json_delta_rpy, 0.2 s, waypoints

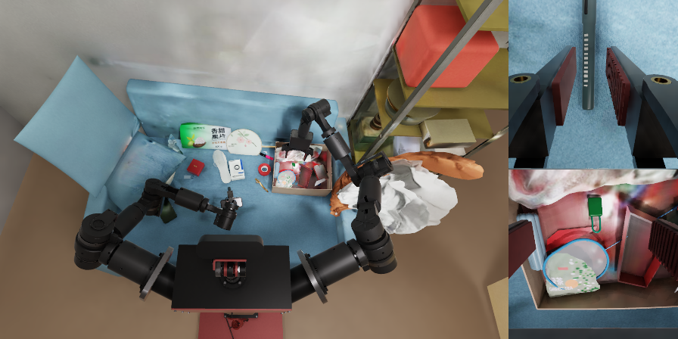R 560 -270 193, 3 0 -100, -16 -99 0, 85. L 376 51 55, 41 6 -91, 18 -98 1, 24. Camera -178 -43 1491, 46 -1 -89, 0 -100 2

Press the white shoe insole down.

{"right": {"position": {"x": 0.1, "y": 0.7, "z": 3.9}, "rotation": {"roll": 0.0, "pitch": 0.0, "yaw": -0.1}, "grip": 1.00}, "left": {"position": {"x": 0.0, "y": -0.1, "z": 1.1}, "rotation": {"roll": 0.2, "pitch": -0.1, "yaw": 0.1}, "grip": 0.30}}
